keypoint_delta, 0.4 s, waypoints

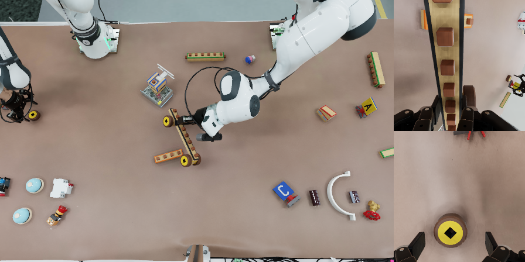R -808 1007 477, 0 100 1, 19 -1 98, 86. L -88 922 382, -76 64 10, -64 -72 -27, 31. Camera 1038, -2 94 35, 100 2 0

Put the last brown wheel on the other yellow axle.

R495518495503499501498502493 L500500500520523509480478492
